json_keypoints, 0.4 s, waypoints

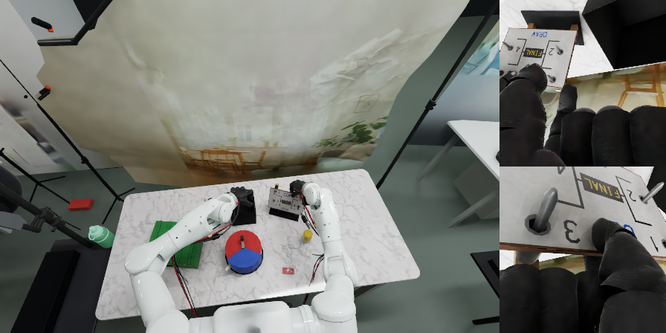R 609 -262 196, 10 69 -71, -87 41 28, 2, tips 14 -128 192, 8 -145 191, -9 -122 125, 3 -126 100, 12 -120 79. L 532 -43 290, -13 -64 -75, 98 3 -19, 27, tips -21 125 217, -17 156 199, -22 124 120, -8 125 110, 5 126 101. Camera -46 -7 1296, 62 -4 -78, -10 -99 -3
{"right": {"points": [597.1, -344.8, 281.8, 618.6, -266.2, 193.0, 599.5, -257.2, 199.1], "thumb": [13.8, -128.1, 192.3], "index": [7.8, -145.1, 190.7], "middle": [-9.4, -121.7, 125.3], "ring": [2.8, -126.1, 100.2], "little": [11.7, -120.5, 79.1]}, "left": {"points": [547.3, 34.6, 380.0, 554.4, -42.2, 285.2, 508.8, -43.4, 294.2], "thumb": [-20.7, 124.8, 217.1], "index": [-17.4, 156.2, 198.5], "middle": [-22.1, 124.4, 120.2], "ring": [-8.0, 125.4, 110.4], "little": [4.6, 126.0, 101.5]}}

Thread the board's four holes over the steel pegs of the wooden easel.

{"right": {"points": [602.5, -346.9, 281.2, 623.0, -267.8, 192.7, 605.6, -259.7, 198.2], "thumb": [13.7, -128.3, 192.3]}, "left": {"points": [547.3, 34.7, 379.9, 556.2, -42.0, 284.8, 507.1, -43.3, 294.4], "thumb": [-20.5, 124.9, 217.0], "index": [-17.3, 156.0, 198.5]}}
